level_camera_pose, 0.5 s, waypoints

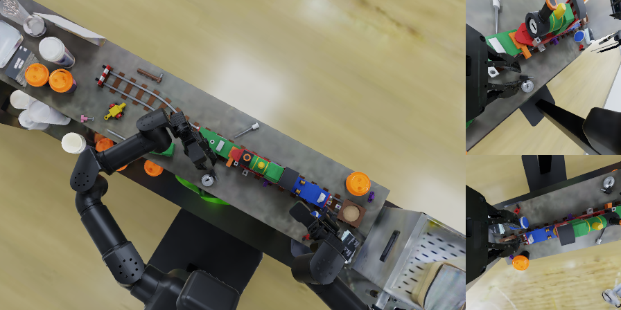R 295 1250 -110, 14 96 22, 67 -26 70, 28. L -92 1384 64, 31 80 -51, -88 5 -47, 25. Camera 1438, 0 100 8, 100 0 0
R574813223514596522567474570028 L477846266531580449412505453025

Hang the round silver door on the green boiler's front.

R574813223514597522567474570030 L477849267532571438411500455024
